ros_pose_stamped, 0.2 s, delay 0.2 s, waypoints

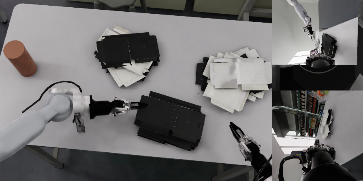R 447 -324 119, 80 56 -21, -10 -22 -97, 25. L 489 -39 96, 25 -96 -13, 3 14 -99, 1. Camera 141 -54 1117, 36 5 -93, 14 -99 0
right_pose: {position: {x: 0.4469, y: -0.3237, z: 0.1188}, orientation: {x: -0.710, y: 0.319, z: -0.325, w: 0.537}}
right_gripper: {position: 0.0248}
left_pose: {position: {x: 0.4889, y: -0.0393, z: 0.0959}, orientation: {x: -0.071, y: 0.749, z: -0.650, w: 0.106}}
left_gripper: {position: 0.0007}

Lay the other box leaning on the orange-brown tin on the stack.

right_gripper: {position: 0.0241}
left_pose: {position: {x: 0.4879, y: -0.0405, z: 0.0501}, orientation: {x: -0.074, y: 0.752, z: -0.647, w: 0.102}}
left_gripper: {position: 0.0300}
